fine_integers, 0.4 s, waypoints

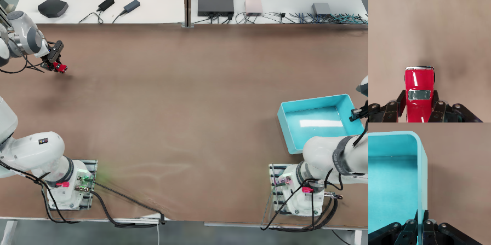R 266 -788 113, -1 8 -100, 13 -99 -8, 5. L 589 720 74, 2 1 -100, -97 23 -1, 42. Camera -201 -28 1073, 42 3 -91, 2 -100 -2
26617,-78841,11320,-30580,-2014,81,519,58922,71962,7434,-19391,24442,9,4239

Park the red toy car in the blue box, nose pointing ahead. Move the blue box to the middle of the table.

26129,-78454,12535,-30582,-1875,77,36,58401,71380,8049,-19500,24663,-21,279
